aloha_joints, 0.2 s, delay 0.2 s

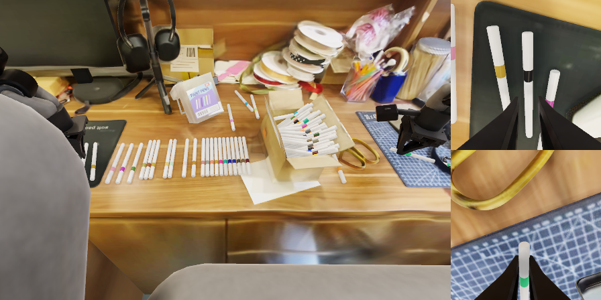R joints -59 72 -60 -92 9 27 -67, 479 -401 23, 2 7 -100, 93 -36 -1, 9. L joints -51 67 -40 -72 -53 -80 -47, 443 430 36, -2 0 -100, -29 96 1, 18. Torso joints 452. Base. Camera 65 59 441, 70 1 -71, 1 -100 0
[-0.897, 1.166, -0.696, -1.248, -0.922, -1.397, -0.813, 0.20, -1.022, 1.259, -1.052, -1.599, 0.149, 0.465, -1.166, 0.10, 0.452, 0.000, 0.000, 0.000]

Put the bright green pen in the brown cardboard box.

[-0.941, 1.164, -0.712, -1.230, -0.898, -1.407, -0.829, 0.21, -1.029, 1.240, -1.042, -1.615, 0.185, 0.489, -1.162, 0.00, 0.452, 0.000, 0.000, 0.000]
